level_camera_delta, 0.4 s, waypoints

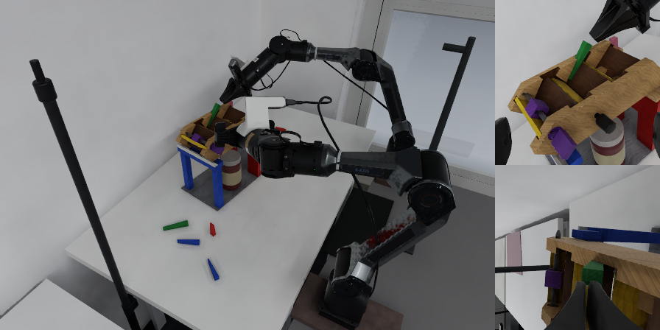R -64 501 931, -73 49 -48, 27 85 46, 0. L -22 452 698, -34 31 89, 94 15 31, 88. Camera 775, 0 63 78, 100 0 0

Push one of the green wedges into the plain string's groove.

R495503502502501501500 L500500500500500500499
